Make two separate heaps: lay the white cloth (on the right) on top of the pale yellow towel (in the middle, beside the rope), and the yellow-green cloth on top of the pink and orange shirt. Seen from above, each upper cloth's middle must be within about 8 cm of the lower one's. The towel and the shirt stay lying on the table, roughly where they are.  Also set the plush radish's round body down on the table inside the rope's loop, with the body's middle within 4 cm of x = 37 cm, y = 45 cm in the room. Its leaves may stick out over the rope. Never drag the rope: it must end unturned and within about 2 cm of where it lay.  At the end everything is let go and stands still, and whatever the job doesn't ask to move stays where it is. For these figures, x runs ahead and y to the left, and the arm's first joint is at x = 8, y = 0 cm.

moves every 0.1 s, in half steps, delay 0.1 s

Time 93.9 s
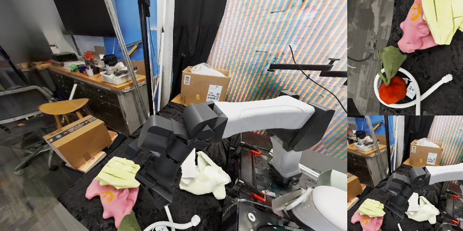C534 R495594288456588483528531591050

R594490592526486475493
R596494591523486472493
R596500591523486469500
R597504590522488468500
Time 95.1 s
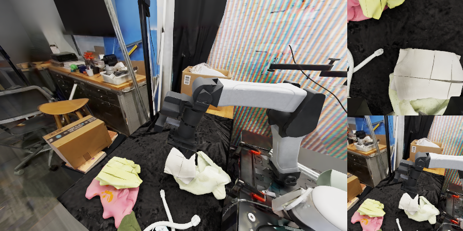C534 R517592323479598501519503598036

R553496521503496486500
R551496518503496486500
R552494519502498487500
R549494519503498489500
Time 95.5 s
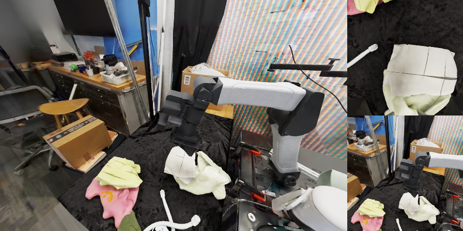C534 R519592326481598502518502598036

R551494521503500489500
R549494519503498489500
R545496512503498489500
R542496509500500489500
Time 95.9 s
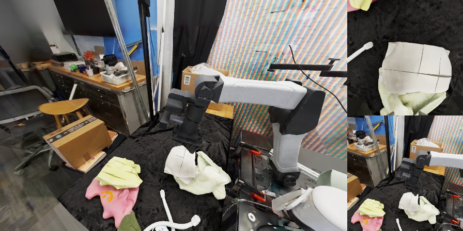C534 R521592329482598503517500599036

R540496504500500489500
R538496502500500489500
R538496502500500489500
R537496501499500490500
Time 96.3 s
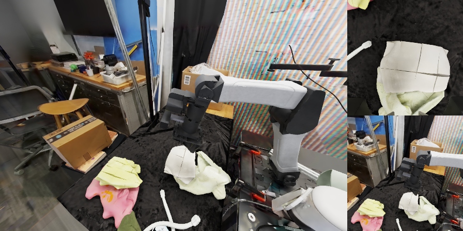C534 R522592329483598503517500599036

R532496502500500492500
R521496502
R511498500
R503502500
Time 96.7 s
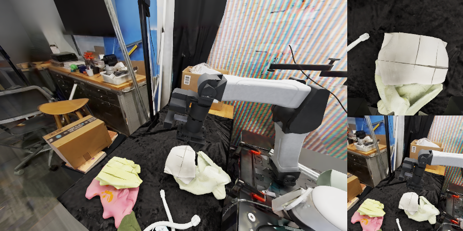C534 R526591330486599503517499599036

hold
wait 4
R483518505500502503500
R466534511
R445552517501504507500
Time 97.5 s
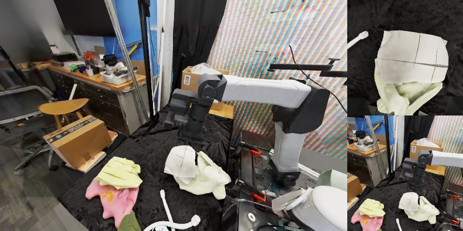C534 R527591330487599503517499599036

R425570523501504510500
R416584525501504507500
R416600525501504507500
R420604524501502507500
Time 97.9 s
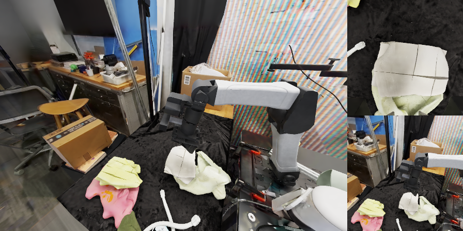C534 R520597332484599504518499598036

R430586520501502510500
R445586514501502507500
R456588512
R466578508
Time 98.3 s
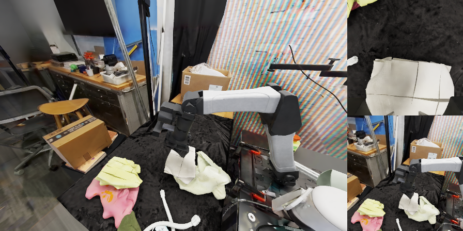C534 R514607334481598505519499598036

R472576508
R473572507
R476568507
R479564507
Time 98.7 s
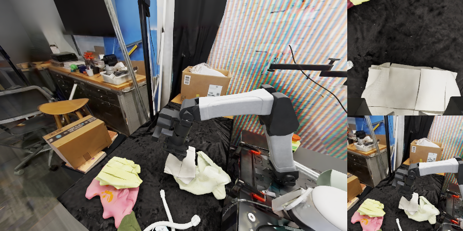C534 R512614335481598505519499598036

R480560505
R481556507
R483556505
R483558505
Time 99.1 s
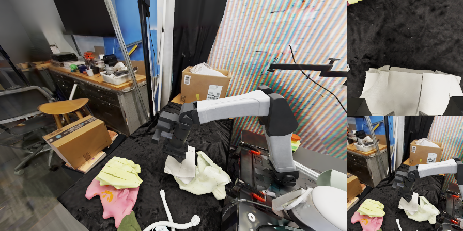C534 R512617335480598505519499598036

R486558505
R487556504
R487550504
R487546504
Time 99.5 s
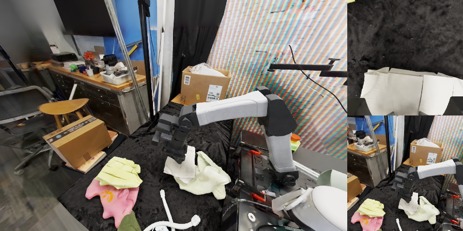C534 R511620335480598505519499598036

R487544504
R487544504
R489542503
R489542503
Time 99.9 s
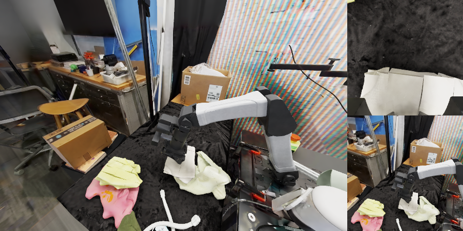C534 R511620335480598505519499598036

R490538504
R494524503
R493516501
R494514500
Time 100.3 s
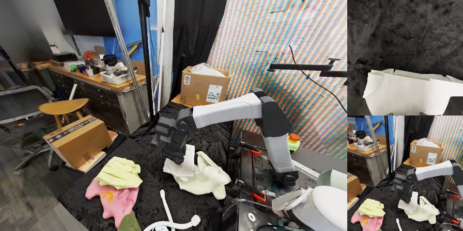C534 R510623336481598505519499598036

R494512500
R494512500
R494512500
R494512500
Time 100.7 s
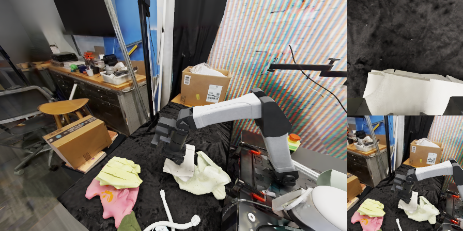C534 R510623336481598505519499598036

R494512500
R494512500
R494512500
R494512500
R494512500
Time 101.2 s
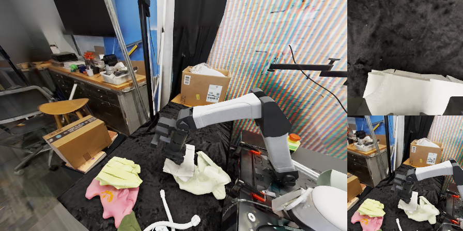C534 R510624336481598505519499598036

R494512500
R494512500
R494512500
R494512500
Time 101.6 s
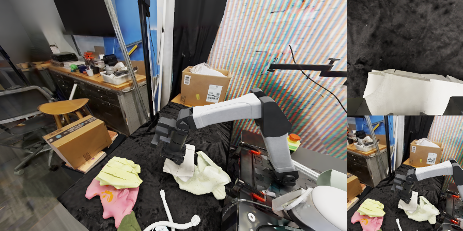C534 R510624336481598505519499598036

R494512500
R494512500
R494512500
R496512499
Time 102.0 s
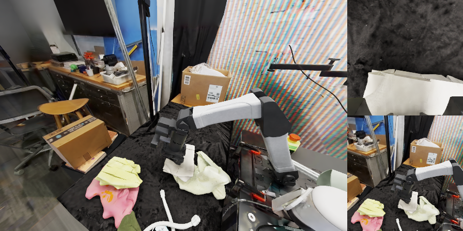C534 R510624336481598505519499598036

R496512499
R496512499
R496512499
R497510500
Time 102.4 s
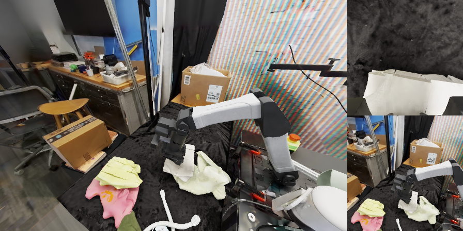C534 R510624336481598505519499598036

R497510500
R497510500
R497508500
R497508500
